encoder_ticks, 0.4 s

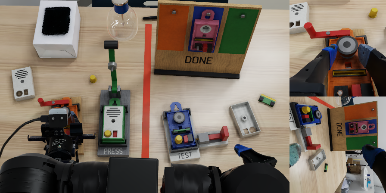R joints -78 48 10 110 -42 -35 20, 129 -192 186, 82 46 -34, 42 -10 90, 91. L joints 16 -10 3 74 -10 6 -9, 289 214 54, 90 11 -42, 9 -99 -7, 32. Camera -99 -8 1012, 42 1 -91, 2 -100 0
1159,2590,2158,3300,1576,1654,2273,91,2230,1940,2078,2891,1937,2112,1947,32

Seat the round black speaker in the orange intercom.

1159,2590,2158,3300,1576,1654,2273,91,2222,1925,2105,2875,1914,2129,1935,0
